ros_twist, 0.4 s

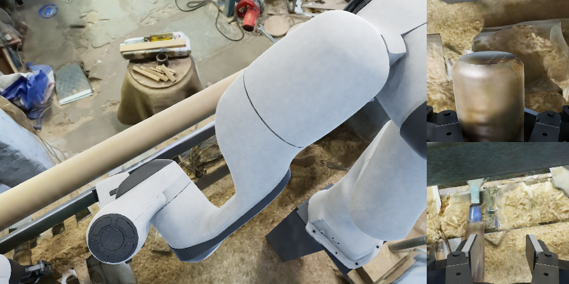R 276 149 147, 38 -5 -92, -15 -99 -1, 42. L 276 441 94, 0 0 -100, 13 99 0, 0. Camera 30 78 865, 37 -23 -90, -54 -84 -1

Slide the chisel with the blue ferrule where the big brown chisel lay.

right_twist: {linear: {x: 0.015, y: 0.036, z: -0.082}, angular: {x: -0.02, y: -0.07, z: 0.00}}
right_gripper: {position: 0.042}
left_twist: {linear: {x: 0.001, y: 0.000, z: 0.000}, angular: {x: 0.00, y: 0.00, z: 0.00}}
left_gripper: {position: 0.000}
